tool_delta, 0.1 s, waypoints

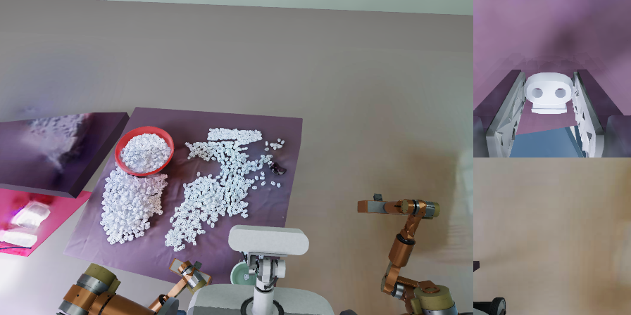R 543 1195 391, 2 96 29, 100 0 -7, 84. L -170 1335 145, -1 100 -1, 91 1 -42, 21. Camera 1358, 0 89 46, 100 0 0

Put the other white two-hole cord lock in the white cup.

R500500500 L501500480500501501490
